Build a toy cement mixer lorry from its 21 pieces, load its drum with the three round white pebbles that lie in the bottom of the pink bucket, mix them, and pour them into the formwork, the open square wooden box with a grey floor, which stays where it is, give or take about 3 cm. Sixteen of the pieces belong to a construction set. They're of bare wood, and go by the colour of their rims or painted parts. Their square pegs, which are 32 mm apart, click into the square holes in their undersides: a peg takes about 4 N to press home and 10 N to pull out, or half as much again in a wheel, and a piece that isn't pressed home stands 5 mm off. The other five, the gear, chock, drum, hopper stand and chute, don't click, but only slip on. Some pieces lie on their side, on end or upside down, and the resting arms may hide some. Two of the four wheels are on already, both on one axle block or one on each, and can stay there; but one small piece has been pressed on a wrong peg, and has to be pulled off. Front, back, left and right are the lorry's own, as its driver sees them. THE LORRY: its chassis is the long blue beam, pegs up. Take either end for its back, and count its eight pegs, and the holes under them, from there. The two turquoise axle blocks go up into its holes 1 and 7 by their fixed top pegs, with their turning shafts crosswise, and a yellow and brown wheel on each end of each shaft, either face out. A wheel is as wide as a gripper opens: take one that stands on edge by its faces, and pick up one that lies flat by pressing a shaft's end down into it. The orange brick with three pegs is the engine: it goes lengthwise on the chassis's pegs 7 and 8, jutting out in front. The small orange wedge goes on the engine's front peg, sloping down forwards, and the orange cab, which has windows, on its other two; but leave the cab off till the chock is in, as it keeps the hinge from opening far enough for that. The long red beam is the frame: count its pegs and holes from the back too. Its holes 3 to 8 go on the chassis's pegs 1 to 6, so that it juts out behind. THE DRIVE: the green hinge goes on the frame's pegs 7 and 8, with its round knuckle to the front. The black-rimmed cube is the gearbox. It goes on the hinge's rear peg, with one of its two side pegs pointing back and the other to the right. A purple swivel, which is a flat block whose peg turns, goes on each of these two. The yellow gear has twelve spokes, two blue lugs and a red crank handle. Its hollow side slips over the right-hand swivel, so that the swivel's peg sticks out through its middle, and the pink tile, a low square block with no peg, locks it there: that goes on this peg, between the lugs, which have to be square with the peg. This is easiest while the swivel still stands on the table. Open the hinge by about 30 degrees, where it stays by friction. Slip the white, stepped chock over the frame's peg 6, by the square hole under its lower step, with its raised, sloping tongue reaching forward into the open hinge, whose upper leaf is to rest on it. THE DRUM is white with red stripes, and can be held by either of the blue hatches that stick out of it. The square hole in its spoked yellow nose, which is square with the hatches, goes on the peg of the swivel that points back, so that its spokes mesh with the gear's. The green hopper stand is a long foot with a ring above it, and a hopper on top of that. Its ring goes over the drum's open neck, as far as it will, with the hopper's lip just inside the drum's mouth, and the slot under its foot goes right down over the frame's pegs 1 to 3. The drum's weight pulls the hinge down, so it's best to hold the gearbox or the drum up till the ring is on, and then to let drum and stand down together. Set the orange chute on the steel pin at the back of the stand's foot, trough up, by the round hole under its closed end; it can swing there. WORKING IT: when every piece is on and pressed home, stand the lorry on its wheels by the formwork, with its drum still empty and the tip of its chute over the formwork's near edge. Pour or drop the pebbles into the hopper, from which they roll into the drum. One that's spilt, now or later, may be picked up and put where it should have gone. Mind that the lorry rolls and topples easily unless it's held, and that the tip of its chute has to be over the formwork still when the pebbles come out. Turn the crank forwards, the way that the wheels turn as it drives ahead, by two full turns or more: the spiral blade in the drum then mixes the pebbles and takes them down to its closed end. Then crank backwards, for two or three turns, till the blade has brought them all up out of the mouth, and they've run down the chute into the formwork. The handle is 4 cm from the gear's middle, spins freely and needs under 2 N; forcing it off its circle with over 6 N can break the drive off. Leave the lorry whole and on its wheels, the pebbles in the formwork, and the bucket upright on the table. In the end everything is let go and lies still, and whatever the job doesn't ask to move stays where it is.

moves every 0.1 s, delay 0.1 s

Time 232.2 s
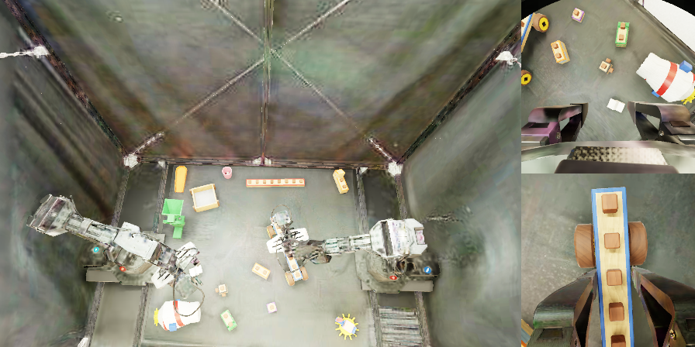C564 R525796329484587547594498535031 L451756287528595490572485567051

R500498496
R499498498
R499498499
R499498499
R499498499
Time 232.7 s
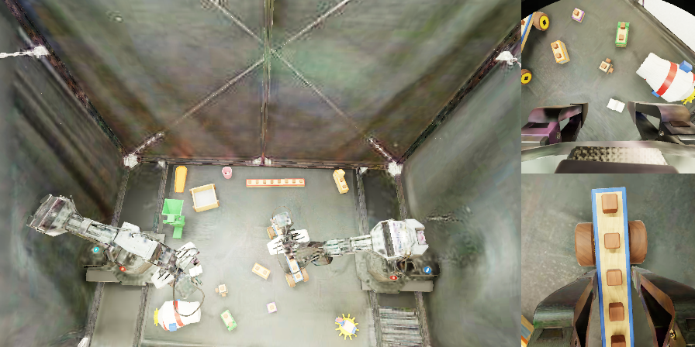C564 R526796329484586548594498535031 L451756287528595490572485567051

hold
hold
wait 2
R500499501502500501490
R499496500503500501490
R500496499
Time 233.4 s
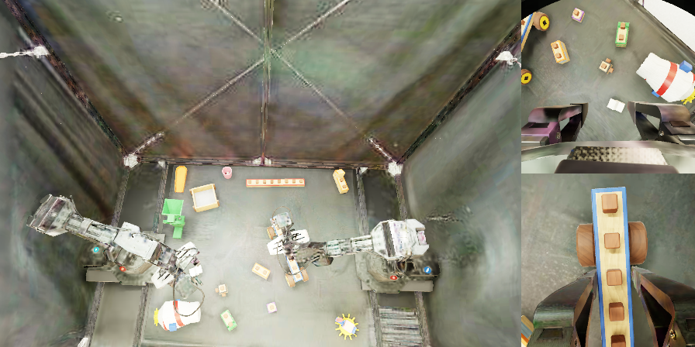C564 R525795329483585549594498535031 L451756287528595490572485567051

R500497500502500501490
R503498493
R506499484
R507500478
R509501477
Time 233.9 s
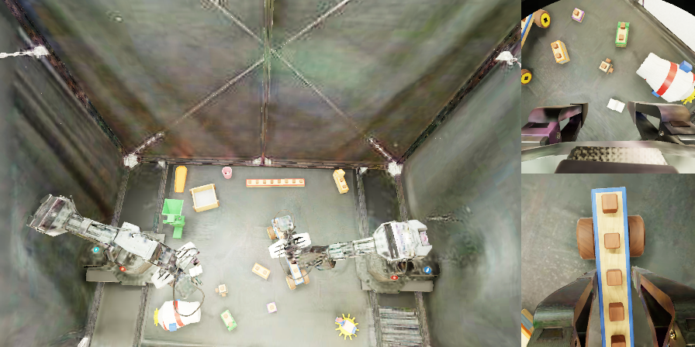C564 R527794324482584551594499535031 L451756287528595490572485567051

R506501486
R506501488
R506501489
R507501487
R505501491
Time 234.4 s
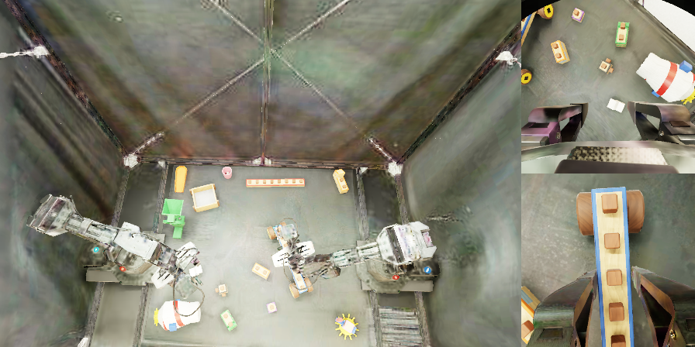C564 R529794317482584551594499535031 L451756287528595490572485567051

R504502493
R504501494
R504502492
R504502492
R505502492
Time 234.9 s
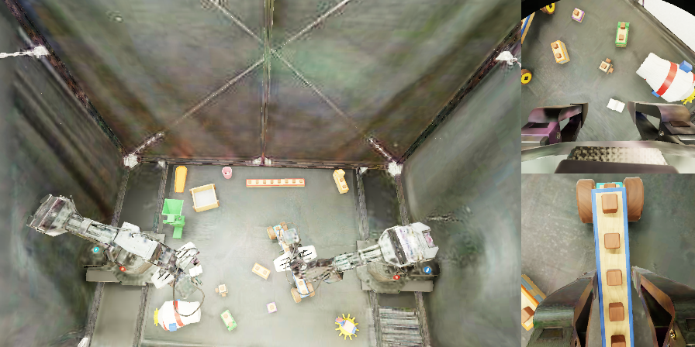C564 R530794314482584551594499535031 L451756287528595490572485567051

R504502494
R503501496
R502501499
R501502500
R501502500
